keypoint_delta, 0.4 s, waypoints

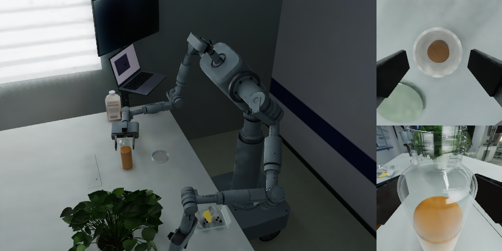R -353 1215 1567, 10 17 -98, -99 -1 -10, 88. L -44 1267 916, -17 98 10, 49 0 87, 88. Base. Head 0 60. Camera 1373, 0 56 83, 100 0 0

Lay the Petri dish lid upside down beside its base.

R499498514 L500500500498500496503500504 B500500500
